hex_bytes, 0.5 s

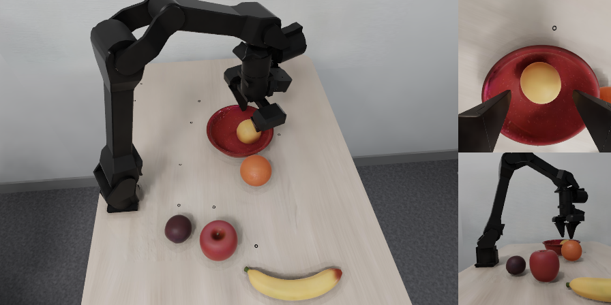R 52 553 514, -1 100 1, 43 1 -90, 71. Camera 633, 0 80 60, 100 0 0

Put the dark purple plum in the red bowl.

8028006D18008008002CD
